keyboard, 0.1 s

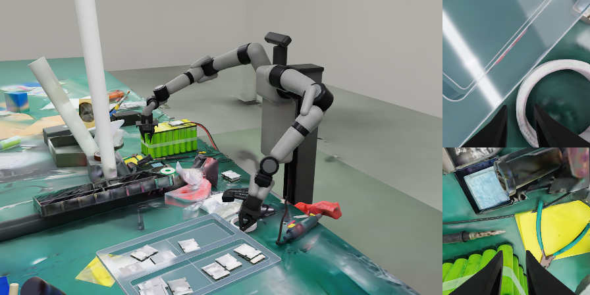R -352 698 2006, -3 100 1, -98 -3 -19, 22. L 77 807 1390, -33 94 6, 17 -1 99, 26. Camera 828, 0 34 94, 100 0 0

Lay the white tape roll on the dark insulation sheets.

R> z2 L> w1 x26
